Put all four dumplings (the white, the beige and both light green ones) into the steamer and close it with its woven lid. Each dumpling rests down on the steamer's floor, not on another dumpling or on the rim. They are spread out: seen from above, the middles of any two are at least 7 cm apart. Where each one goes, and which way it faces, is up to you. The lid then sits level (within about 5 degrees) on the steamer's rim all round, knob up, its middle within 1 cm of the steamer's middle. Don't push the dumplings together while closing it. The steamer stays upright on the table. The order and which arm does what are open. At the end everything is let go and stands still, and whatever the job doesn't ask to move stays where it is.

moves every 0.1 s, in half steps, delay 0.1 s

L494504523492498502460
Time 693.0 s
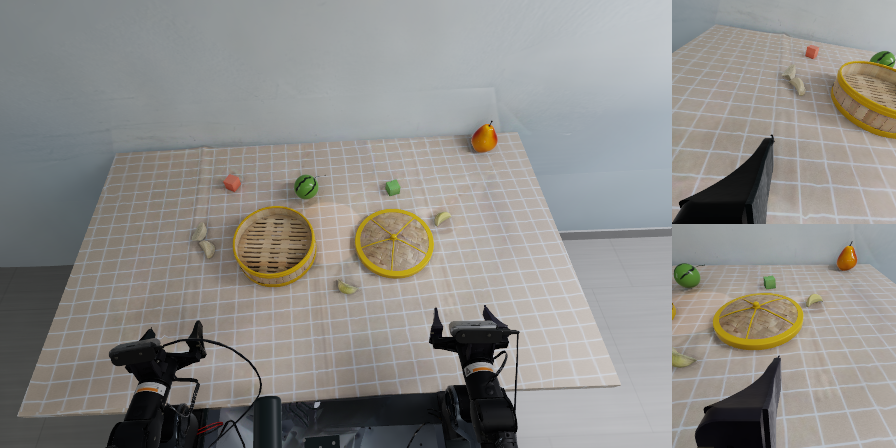C557 R568701327500537593600497501100 L414702315491537592598487515100

L492510545484498502460
L489506560474498502475
L488496564470498502495
L486496575466500501500
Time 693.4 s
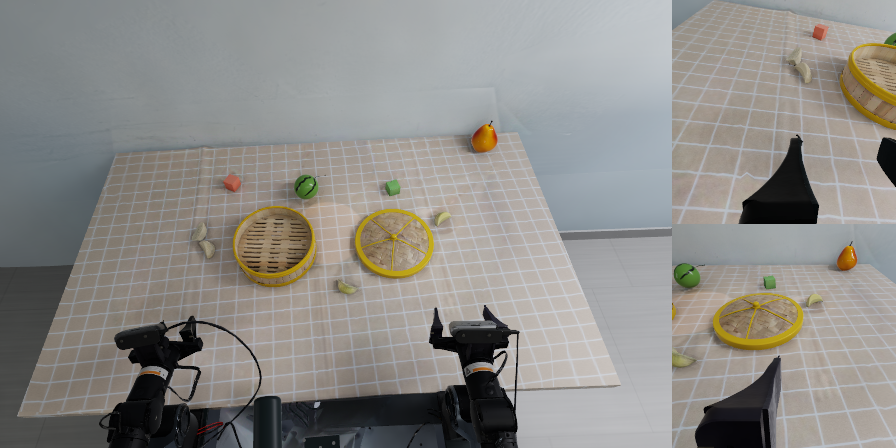C557 R568701327500537593600497501100 L413706320491550586598489517060

L483502583463500502500
L483508590467502502500
L483508590474502502500
L484510588480502501500
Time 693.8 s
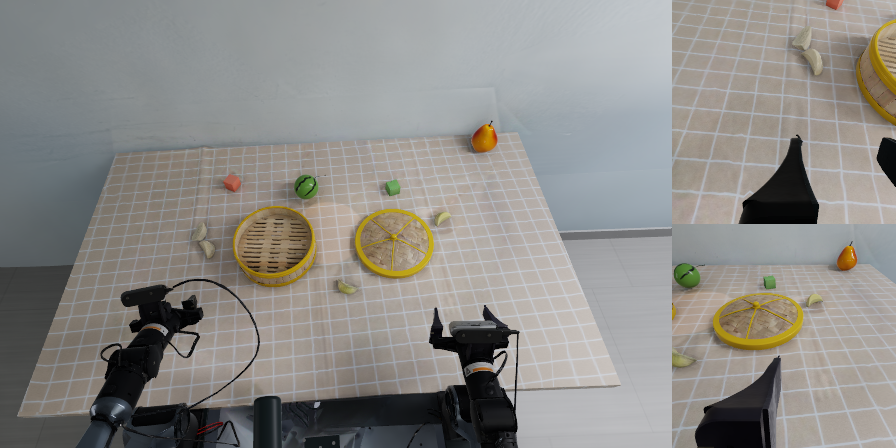C557 R568701327500537593600497501100 L411707333490568573598494519060

L484510588484500502500
L483512590487502501500
L483510587490502501500
L483510587489504502500
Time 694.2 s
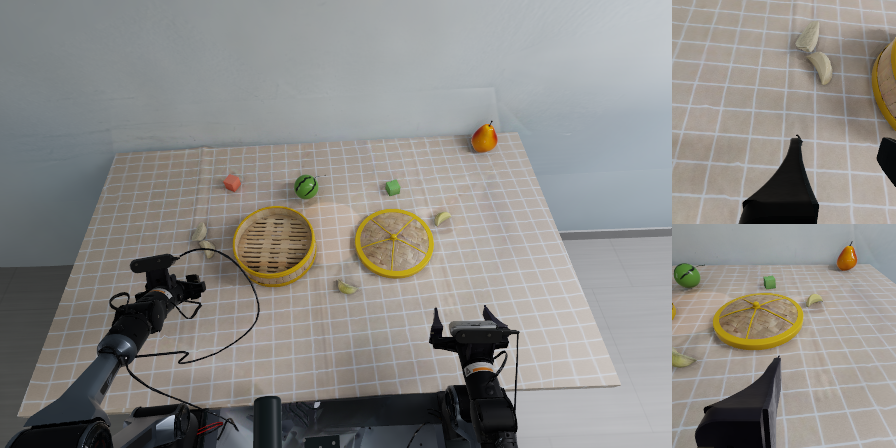C557 R568701327500537593600497501100 L408710347491576564598497518060

L483512587484502502500
L483514583480502501500
L484516581476502500500
L483518580474502499500
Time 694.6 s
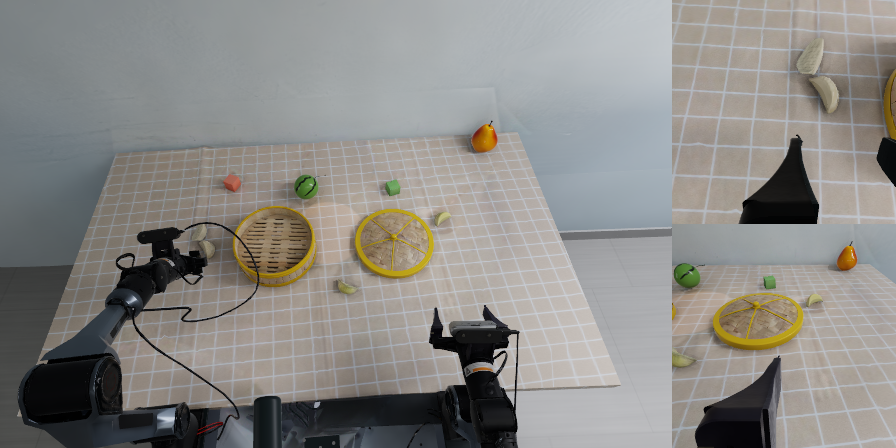C557 R568701327500537593600497501100 L406712362491582557599499516060

L482518577472502498500
L483520575471504497500
L484520571471504497500
L487518563475506498500
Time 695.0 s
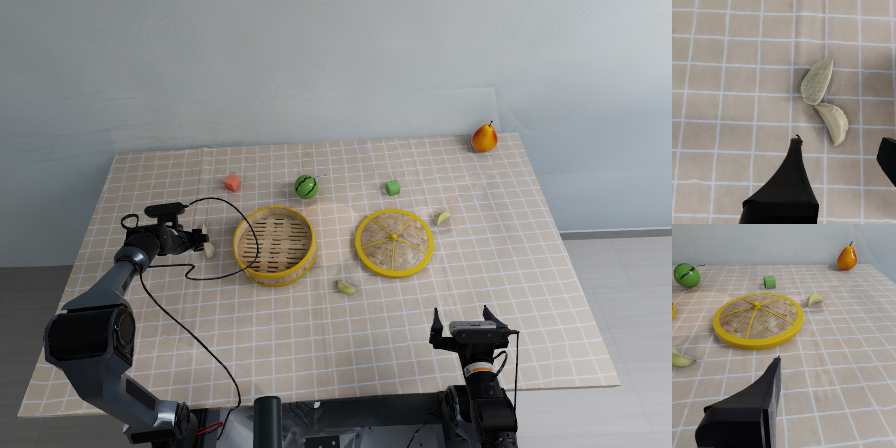C557 R568701327500537593600497501100 L403715375493589545599500515060

L490514544479504498500
L491510535484504499500
L494508530485502497500
L494508527488502497500
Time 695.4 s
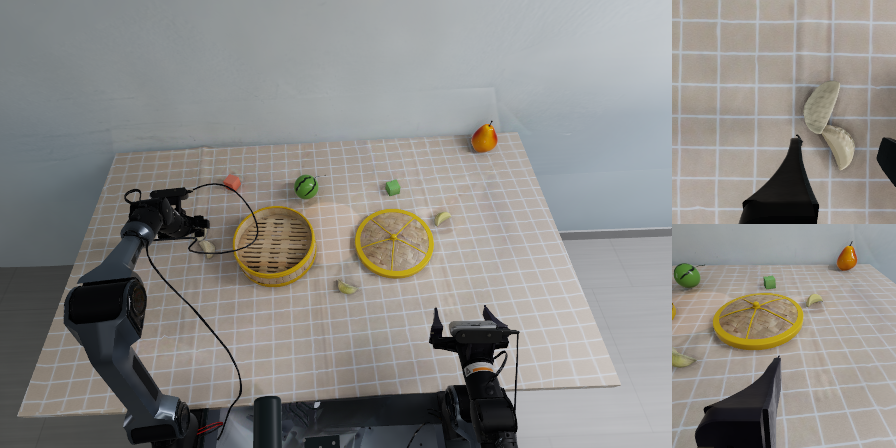C557 R568701327500537593600497501100 L401717384494594535599501513060

L496508521489502498500
L496506517491502499500
L497504515492502497500
L497504515492502497500
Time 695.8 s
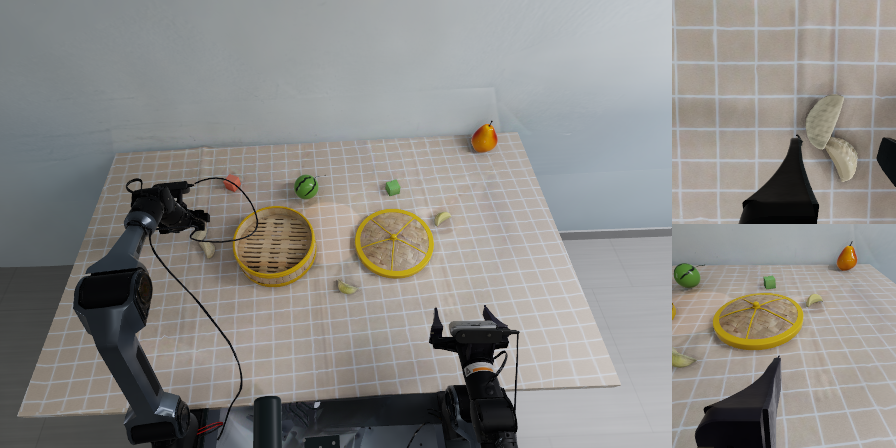C557 R568701327500537593600497501100 L400718388495595530599501512060

L497504515494502498500
L497504515494502498500
L499502509
hold
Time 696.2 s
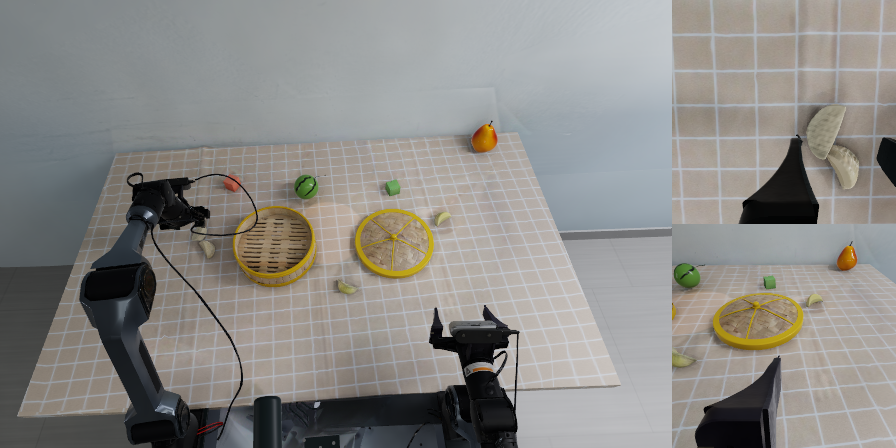C557 R568701327500537593600497501100 L400719391496596527599501511060

hold
hold
hold
L500524507487504498500
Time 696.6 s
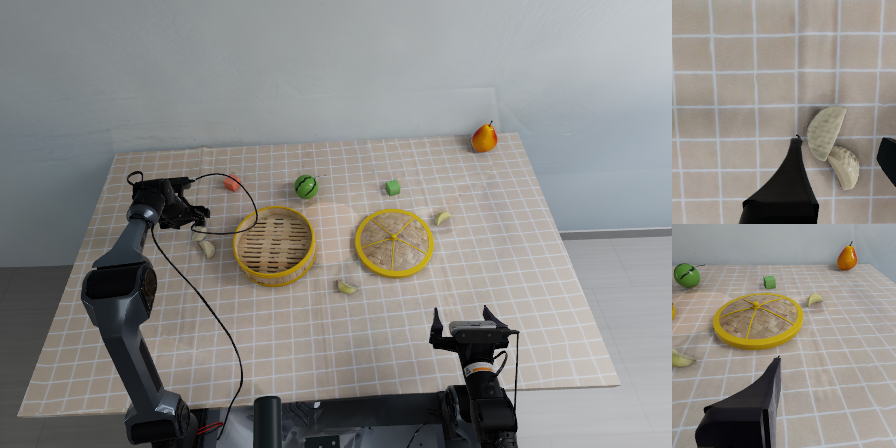C557 R568701327500537593600497501100 L400719391496596526599501511060

L501546513479508498500
L503544509479508498500
L503544502487506498500
L503538502493504500500
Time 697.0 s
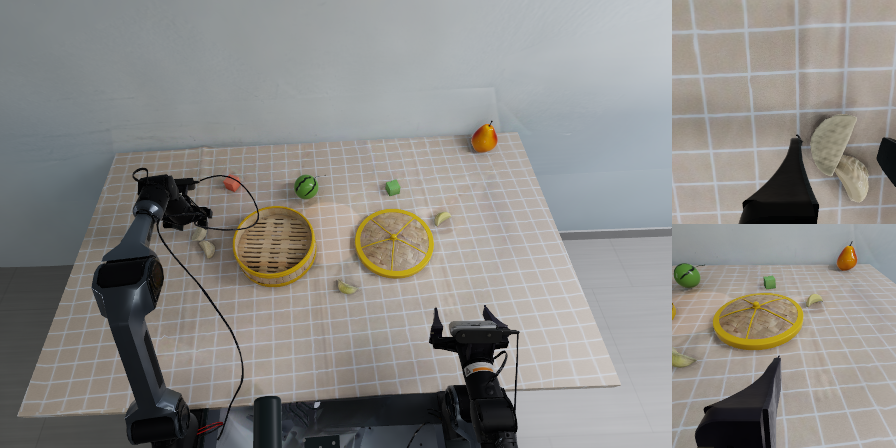C557 R568701327500537593600497501100 L399725393498598517600501508060

L502534504
L503530507
L503524509
L502520508500502500500
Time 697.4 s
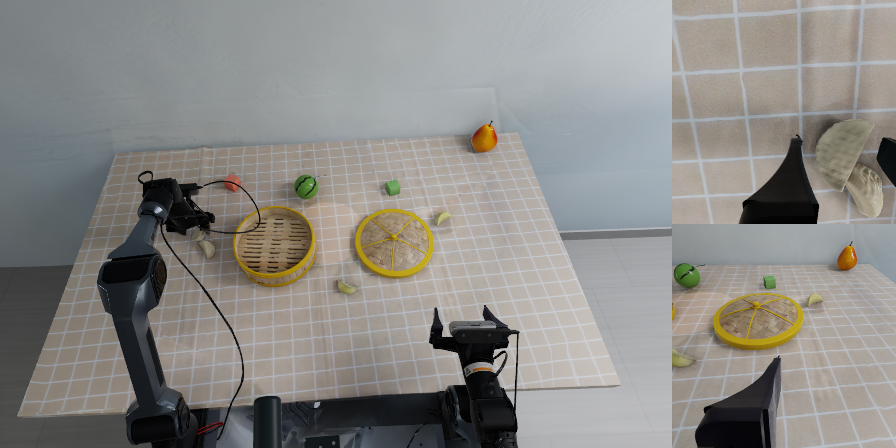C557 R568701327500537593600497501100 L399731392498599514600501507060

L503520507
L504520505
L504516505
L504512508
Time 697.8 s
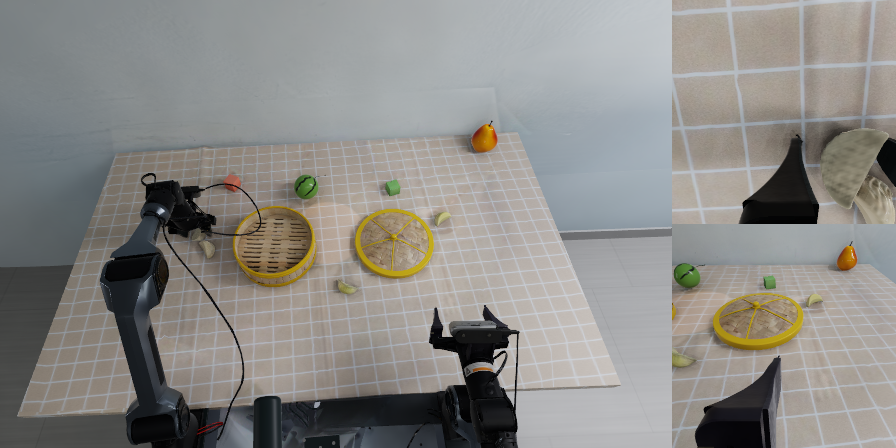C557 R568701327500537593600497501100 L399734393499599513600501506060

L504508505
L504506505
L504502505
L505502503
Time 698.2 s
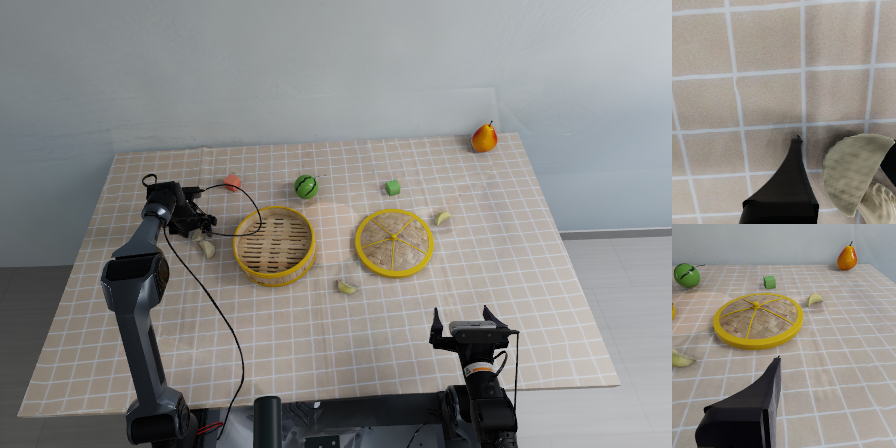C557 R568701327500537593600497501100 L399735393499599513600501506060

L505502503
L505502503
L503502502
hold
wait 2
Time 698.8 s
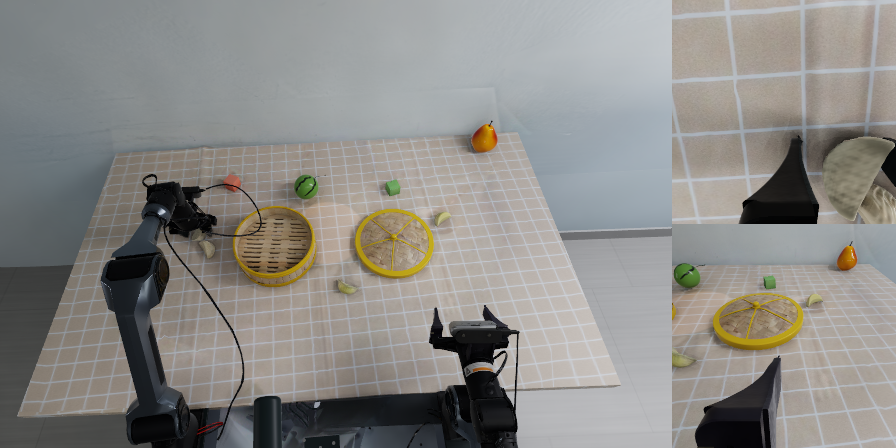C557 R568701327500537593600497501100 L399735393498599514600501506060

L501502498500500500460
L501502498500500500460
L501502498500500500460
L502502497497502501469
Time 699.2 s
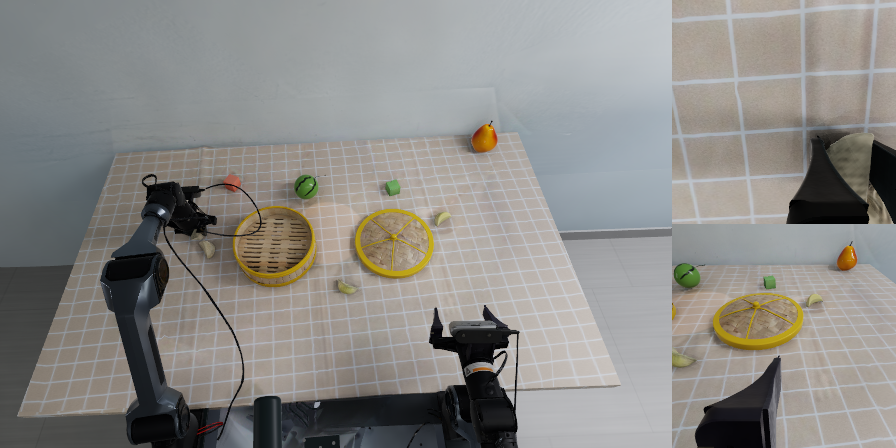C557 R568701327500537593600497501100 L399735394498599515600501506031

L502502497497502501470
L502502497498500499471
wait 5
L505474496500502500490
L510446492503502499490
L537416481506506502490
